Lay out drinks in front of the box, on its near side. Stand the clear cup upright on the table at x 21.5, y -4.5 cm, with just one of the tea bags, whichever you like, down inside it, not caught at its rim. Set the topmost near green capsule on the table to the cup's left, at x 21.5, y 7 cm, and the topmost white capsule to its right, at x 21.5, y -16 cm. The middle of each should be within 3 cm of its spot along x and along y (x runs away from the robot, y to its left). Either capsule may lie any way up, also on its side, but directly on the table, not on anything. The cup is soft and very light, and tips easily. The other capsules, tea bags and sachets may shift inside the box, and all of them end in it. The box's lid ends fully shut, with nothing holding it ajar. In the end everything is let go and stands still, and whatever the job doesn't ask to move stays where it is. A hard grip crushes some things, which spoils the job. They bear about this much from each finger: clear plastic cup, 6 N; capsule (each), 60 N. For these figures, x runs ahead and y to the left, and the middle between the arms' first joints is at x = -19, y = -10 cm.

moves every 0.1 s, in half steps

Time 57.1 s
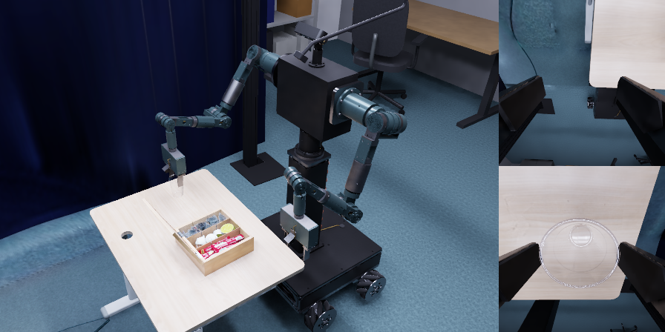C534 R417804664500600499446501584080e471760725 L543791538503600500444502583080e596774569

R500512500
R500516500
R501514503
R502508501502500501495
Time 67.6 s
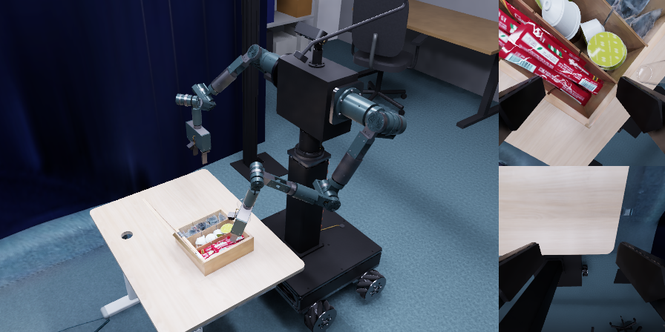C534 R444788685500600500446500584080e451755760 L487800574473594519529489595080e578771583

L425496582501534520500e474490526
L458496549500520512500e486494515
L485498519499506504500e496498507
hold
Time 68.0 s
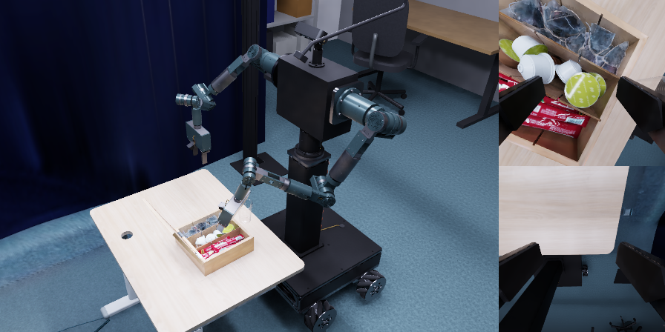C534 R444788685500600500446500584080e451755760 L476799587467591524546493589080e574769587

hold
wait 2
L501512503500502500495
L498522506500504500495
L499516504500502500494e512500463
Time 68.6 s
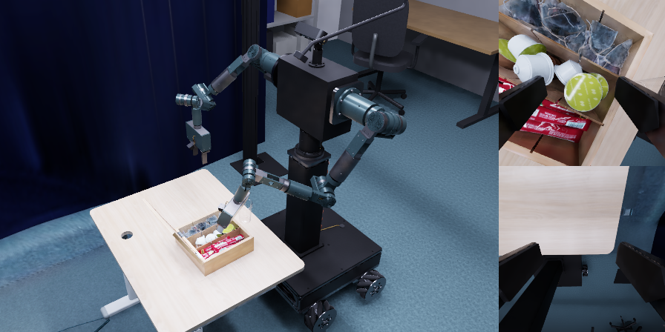C534 R444788685500600500446500584080e451755760 L475801587467591525547493588076e575770587

L501514503500500500494e516498453
L505522496498502499494
L502520501500500500494
L502518501500500500494
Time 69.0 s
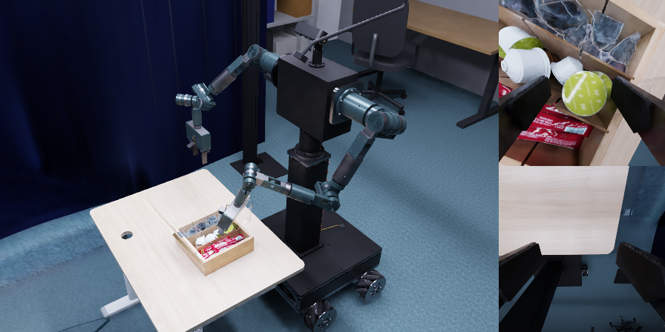C534 R444788685500600500446500584080e451755760 L475805587467591525547493588066e578770581

L502518501498500499494e511496469
L502516501500500500494e511494462
L502510497
hold
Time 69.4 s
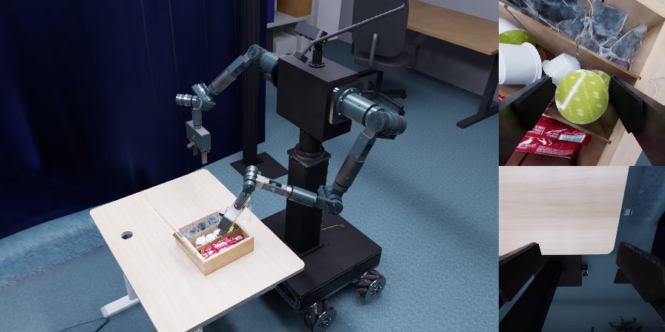C534 R444788685500600500446500584080e451755760 L476808588467591525547493588060e580770577

L500500500500500500495
L500500500500500500495
L500500500500500500494
L500500500500500500494
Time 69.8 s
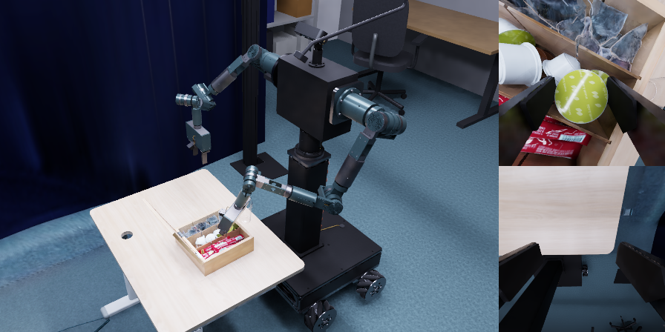C534 R444788685500600500446500584080e451755760 L476808588467591525547493588054e580770577

L500500500500500500494
L500500500500500500495
L500500500500500500495
L500488500500500500507
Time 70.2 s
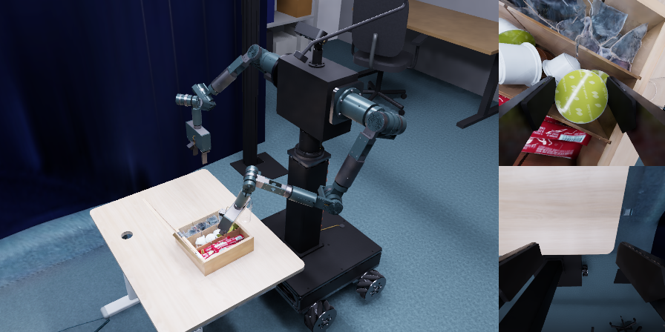C534 R444788685500600500446500584080e451755760 L476808588468591525547493588053e580770577

L500476500
L500480500
L500480500e495488478
L500474500e494486472
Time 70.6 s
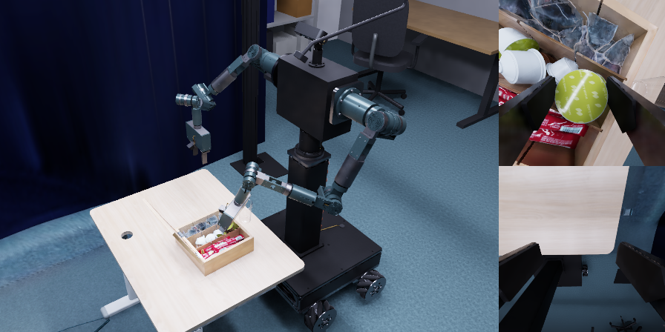C534 R444788685500600500446500584080e451755760 L476803588468591525547492588053e579768575

L499480497
L499480497
L500476500
L498480499
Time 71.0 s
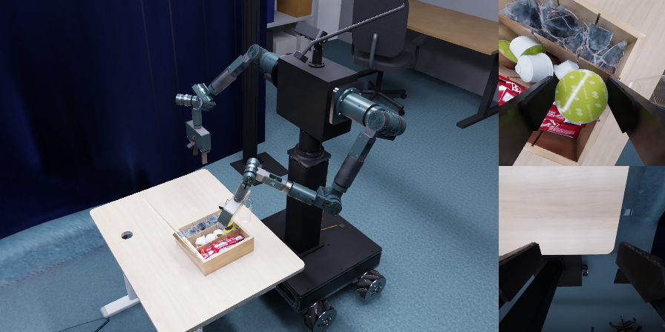C534 R444788685500600500446500584080e451755760 L476799587468591525547493588053e577767572

L498480499e493488481
L500474500e493484478
L501482496
L498494499
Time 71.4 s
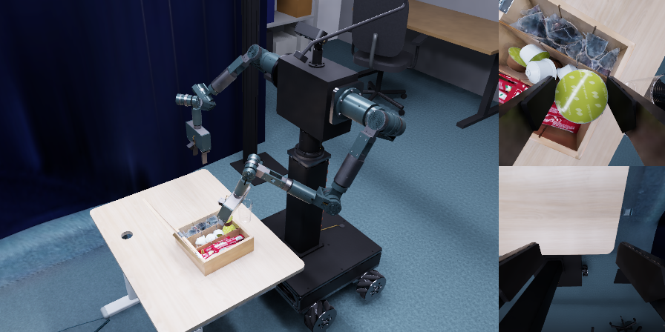C534 R444788685500600500446500584080e451755760 L476795588467591525547493588053e576765570

hold
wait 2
L514502504499498494500e500500500
L551508514492494483500e507506500
L589512525484490473500e514512500
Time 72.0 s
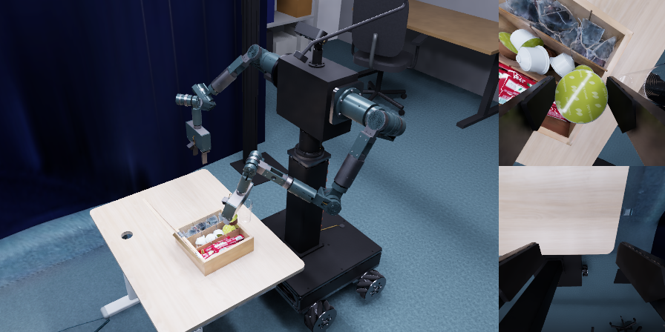C534 R444788685500600500446500584080e451755760 L483795590475595520543493590053e577765570

L613512529479488470500e519514500
L618508525477486473500e522516500
L599502517480486480500e519514500
L561500509487492487500e512508500
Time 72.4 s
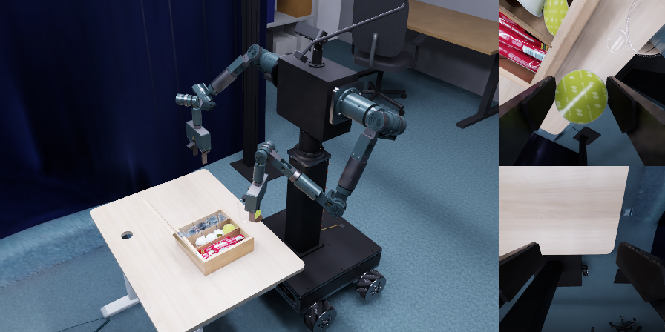C534 R444788685500600500446500584080e451755760 L505796594492600504533499594053e580768570

L522500503496498495500e504504501
hold
hold
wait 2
L500512500
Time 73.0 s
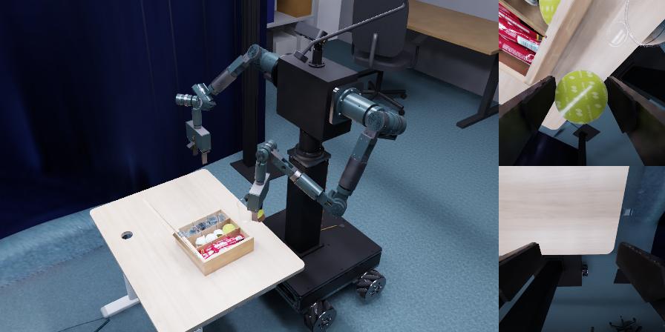C534 R444788685500600500446500584080e451755760 L507797594494600502532500595053e581768570

L500524500
L502528501
L502524501
L500522500
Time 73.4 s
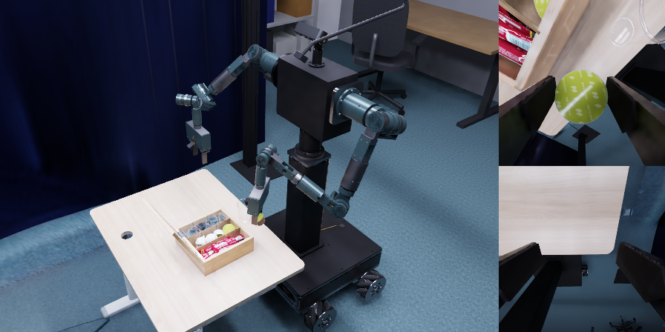C534 R444788685500600500446500584080e451755760 L507802594493600502532500595053e583770570

L501526498
L503528499
L502524501
L502524501
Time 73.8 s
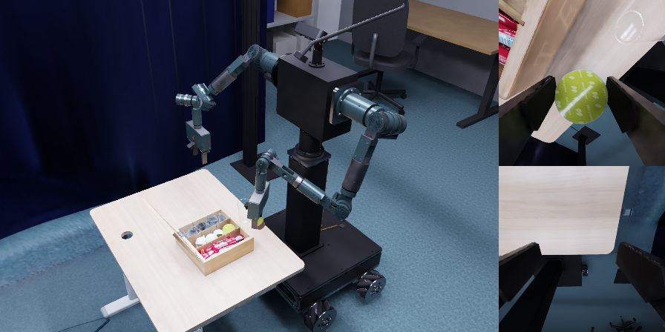C534 R444788685500600500446500584080e451755760 L507807594493600502532500595053e586771570

L500528500
L501528498
L503524499
L502524501e511512512
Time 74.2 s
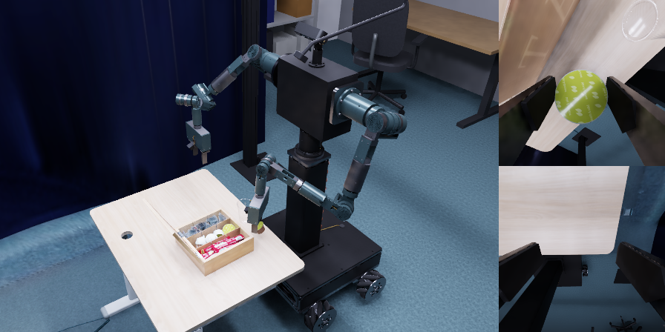C534 R444788685500600500446500584080e451755760 L507812594493600502532500595053e588772570

L500526500e512512515
L501522503
L502518501
L501510498
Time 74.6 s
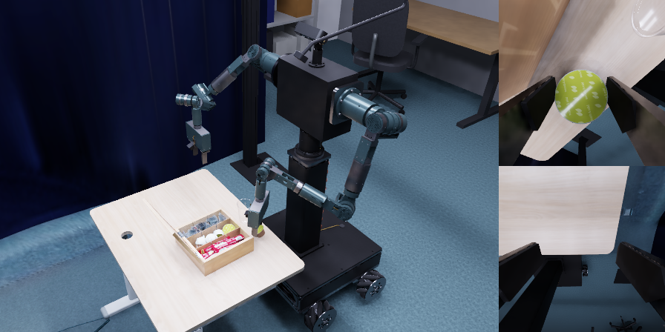C534 R444788685500600500446500584080e451755760 L508817594494600502532500595053e589774572

hold
L500500500500500500515
L502500501500500500515
L500500500
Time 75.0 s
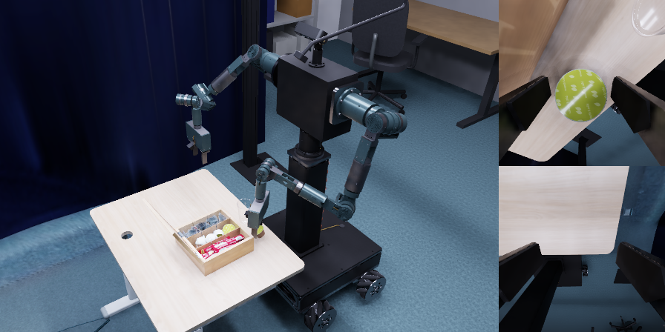C534 R444788685500600500446500584080e451755760 L508817594494600502532500595068e590774572

hold
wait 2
L500488500
L500476500
L499476502
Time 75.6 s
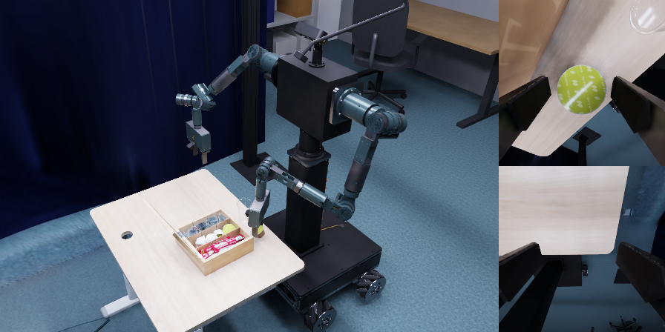C534 R444788685500600500446500584080e451755760 L508816594495600501532500595068e589774572

L499476502499500502495
L500474500499500502495
L500472500500500500494
L498480499500500500494
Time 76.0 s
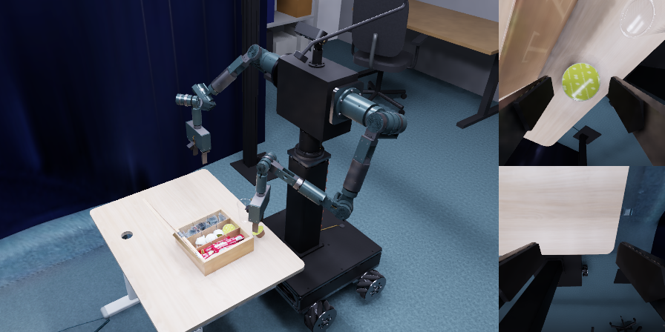C534 R444788685500600500446500584080e451755760 L508810594494600501532501595060e587772572

L497482501500500500494
L500476500500500500494
L497472501502500501494
L497476501500500500494
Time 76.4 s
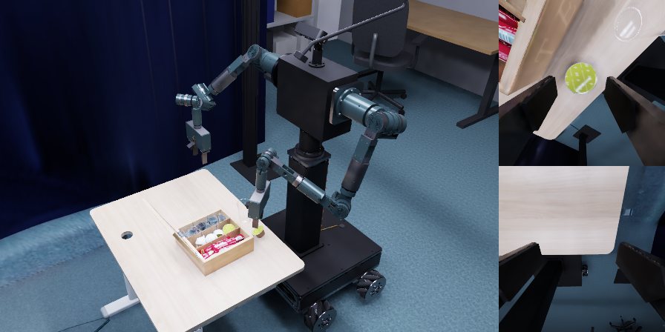C534 R444788685500600500446500584080e451755760 L508805594494600501533501595052e585771572

L498476499500498500494
L500472500500500500495
L500472500
L497482501
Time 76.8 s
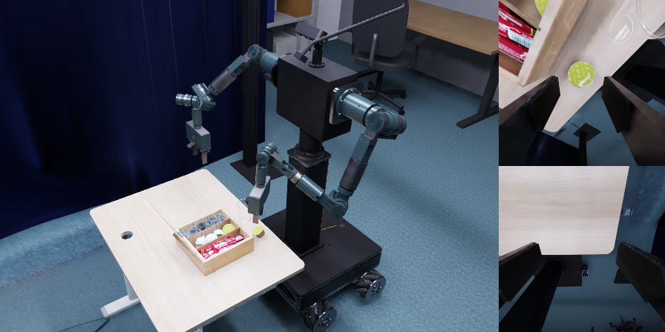C534 R444788685500600500446500584080e451755760 L508800594494600501533501595047e583770572

L497494501
hold
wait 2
L497500498e500500500
L487504491503504499500e495496497
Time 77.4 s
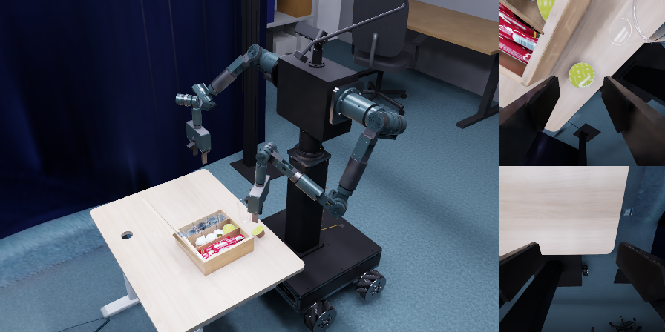C534 R444788685500600500446500584080e451755760 L507799593494600502533500594047e581769571

L471508486506510499500e488488492
L458510477507514500500e481482490
L448510470512516500500e474478488
L441510466516518501500e471472486
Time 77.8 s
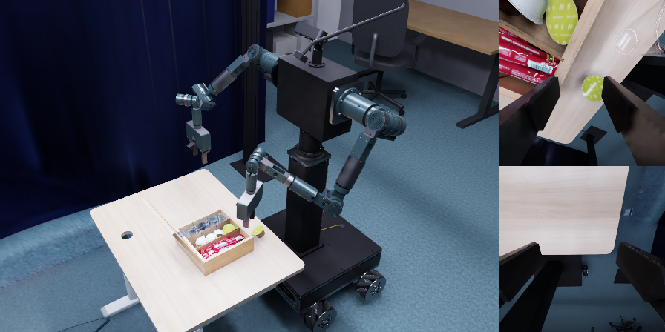C534 R444788685500600500446500584080e451755760 L498801589495599511544493589047e577765569

L436508463517518504500e467466485
L432504462519518508500e465464484
L428498464524518511500e464460486
L429492463525516514500e464458486
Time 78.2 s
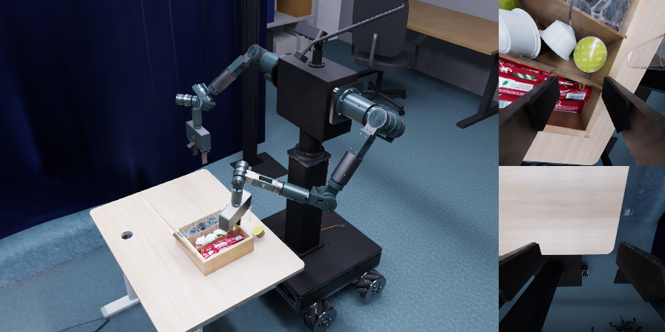C534 R444788685500600500446500584080e451755760 L482802581491596528558482579047e570758566

L430488468525516516500e466458487
L432484472525512521500e469458489
L436480477523510523500e472462491
L444482480520508520500e474462492
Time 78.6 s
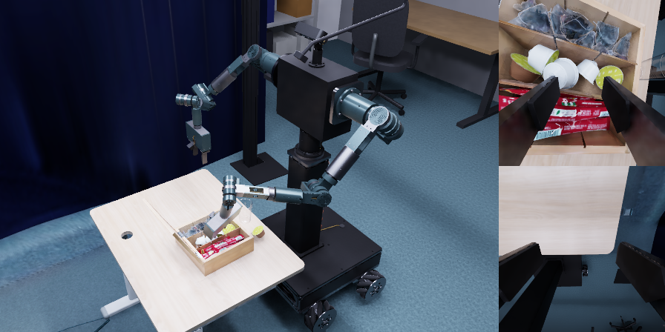C534 R444788685500600500446500584080e451755760 L468799576480586546569478569047e564749564

L451480484517506518500e478466493
L459480490515504517500e483474496
L471484493510502514500e489484498
L484492495504500508500e495492497
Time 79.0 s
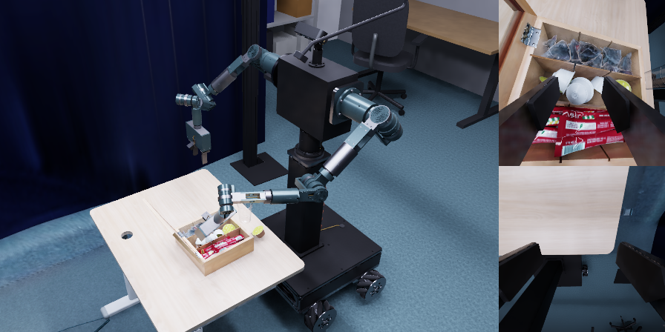C534 R444788685500600500446500584080e451755760 L460796574472579555573480565047e560744563

L494498498e498496499
hold
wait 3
L501512503
L501524503
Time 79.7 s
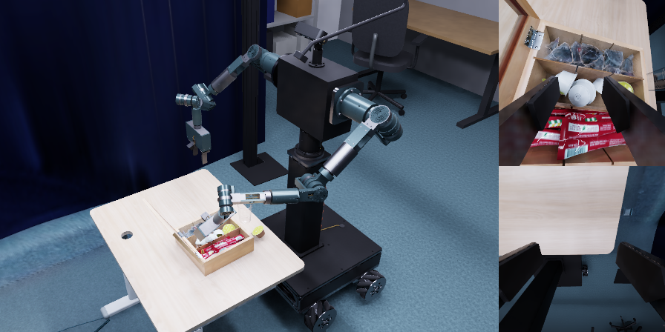C534 R444788685500600500446500584080e451755760 L459797574471578555573481565047e560744563

L501514503
L501516503
L501524503
L501516503e502496489
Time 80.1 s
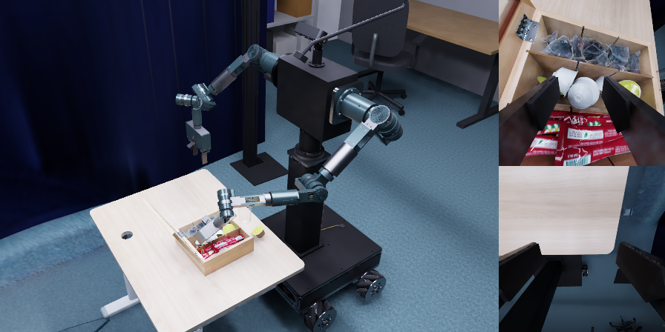C534 R444788685500600500446500584080e451755760 L459801575471578556573481565047e561745564

L502514504e503496488
L503522502
L503520502
L503516502
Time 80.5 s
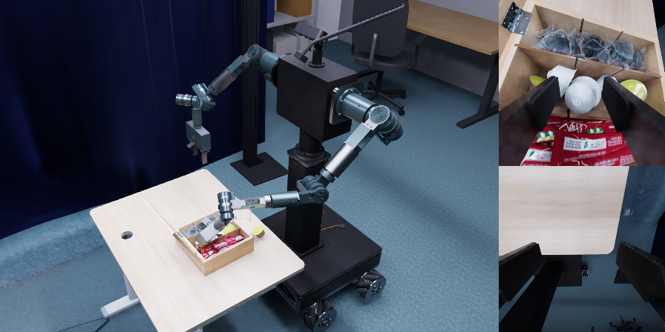C534 R444788685500600500446500584080e451755760 L460804575471578555573481565047e561745563

L503516502
L503516502
L502510501
Le500492493
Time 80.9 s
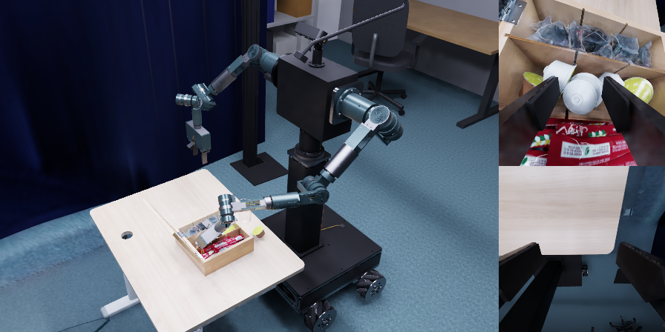C534 R444788685500600500446500584080e451755760 L460807575471578556573481565047e562746563

L500500500500502500495e498492492
L501500498500502500495
L500498500500500500494
L500500500500500500494
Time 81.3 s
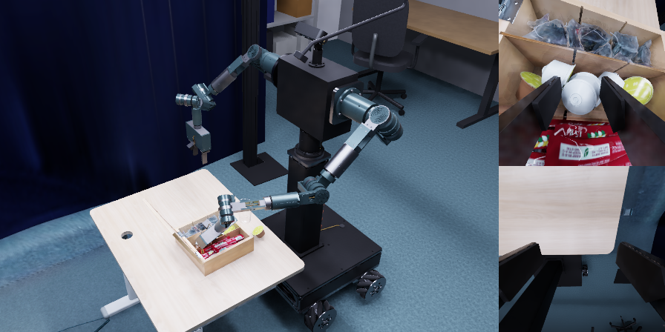C534 R444788685500600500446500584080e451755760 L460807576472578556574480565042e562745562

L500500500500500500494
L500500500500500500495
L500500500500500500495
L500488500500500500507
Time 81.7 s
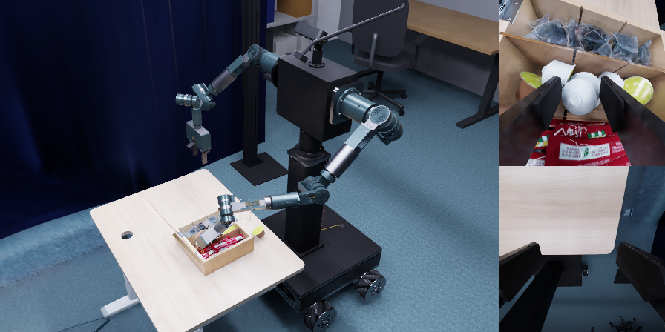C534 R444788685500600500446500584080e451755760 L460807576472578556574480565041e562745562

L500476500
L500482500
L500482500
L500474500
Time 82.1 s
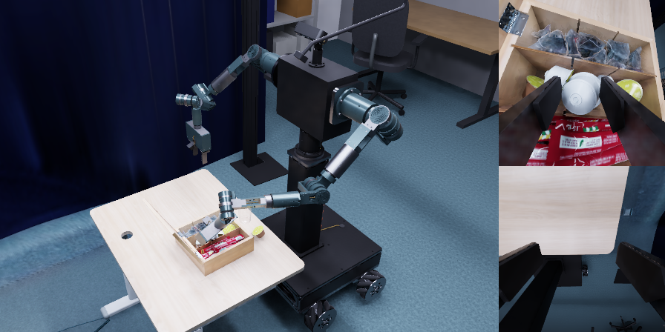C534 R444788685500600500446500584080e451755760 L460802576472578556574480565041e562745562

L498480499
L498480499
L500474500
L500480500
